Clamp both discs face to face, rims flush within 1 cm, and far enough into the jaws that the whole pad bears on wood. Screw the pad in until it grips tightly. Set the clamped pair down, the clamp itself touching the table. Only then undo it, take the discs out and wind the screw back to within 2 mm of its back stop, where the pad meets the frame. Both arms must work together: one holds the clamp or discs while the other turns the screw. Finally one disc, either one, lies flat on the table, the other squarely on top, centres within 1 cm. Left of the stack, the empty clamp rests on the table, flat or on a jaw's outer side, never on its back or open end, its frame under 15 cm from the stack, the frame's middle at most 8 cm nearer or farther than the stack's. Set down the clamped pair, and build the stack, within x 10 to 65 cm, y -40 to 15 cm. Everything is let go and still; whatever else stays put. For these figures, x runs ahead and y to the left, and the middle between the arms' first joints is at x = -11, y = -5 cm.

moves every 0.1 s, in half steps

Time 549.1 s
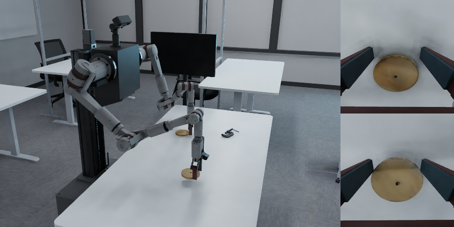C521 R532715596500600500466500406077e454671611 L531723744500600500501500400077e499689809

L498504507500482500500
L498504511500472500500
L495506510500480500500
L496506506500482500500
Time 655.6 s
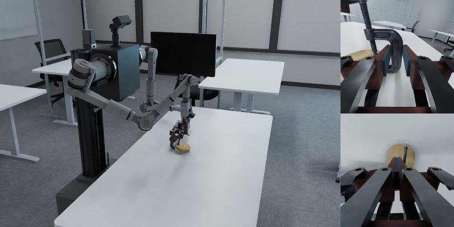C521 R521696683501600499465500406000e467663635 L502707687464512408408484534021e467698821

R501500496e496504508 L501506502
R501500496e496504508 L501506502
R501500496 L500504500
R501500496 L501504502
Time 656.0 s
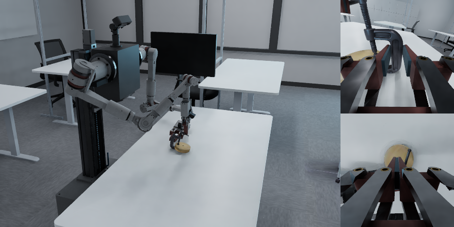C521 R522696682501600499465500406000e466663635 L502707687463511408408483535021e467698820

R501500496 L499506503
L501506502
L501504502
L501504502
L501506502
L498506501
L500504500
L501506502
L501506502
L501504502
L501504502
L501506502
L501506502
L500504500
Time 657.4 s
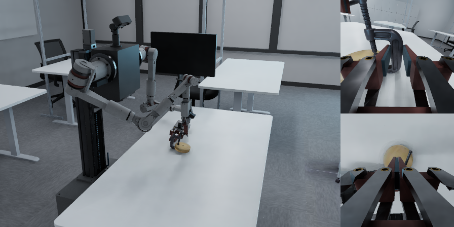C521 R522696682501600499465500406000e466663635 L502707687463511408408483535021e467698820

R500488500 L498504501
R500476500 L499506503
R500472500 L501506502
R500472500 L501506502
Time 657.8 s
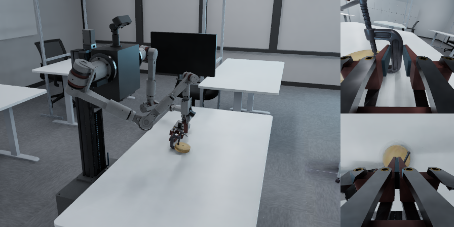C521 R521692681500600499465499406000e468661635 L502707687464511408408483534021e467698821

R501476502 L501506502
R503476501 L501498502
R503474501 L501492502
R501472502 L500492500
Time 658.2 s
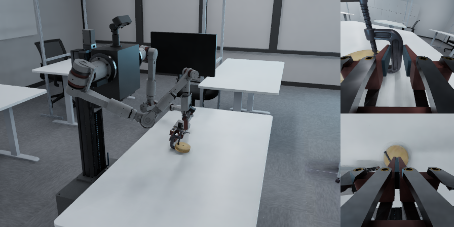C521 R522687681500600499465499406000e470658635 L502707687464513408408482534021e467698821

R501472502 L498490501
R501472502 L500488500
R490482502 L500484500
R477490502 L500482500
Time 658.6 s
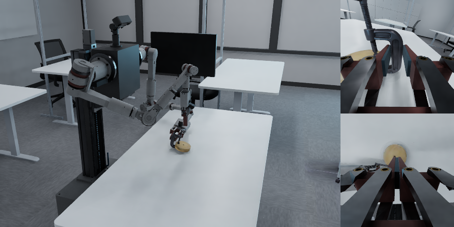C521 R520682681501600499465499406000e471657636 L502705688464514408408480533021e467698821

R473494501e490514512 L500482500
R475494501e490514512 L500480500
R475496503 L500482500
R477496500 L500492500
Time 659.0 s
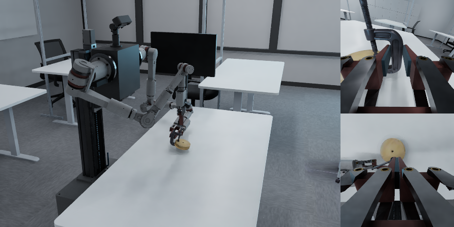C521 R514681681501600499465499406000e469659638 L502702688464514408408480533021e467698822

R477496502 L500502500
R477496502 L500506500
R479498501 L500504500
R484498502 L498504501
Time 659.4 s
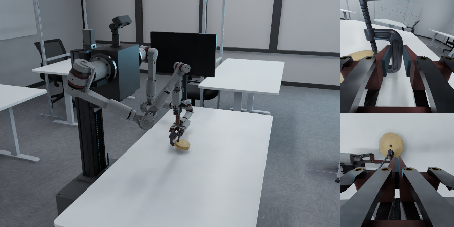C521 R510680681501600499465499406000e468661638 L502703688464514408408480533021e467698822

R485498501 L498504501
R487498500
R494504500 L500506500
R498510501 L500508500
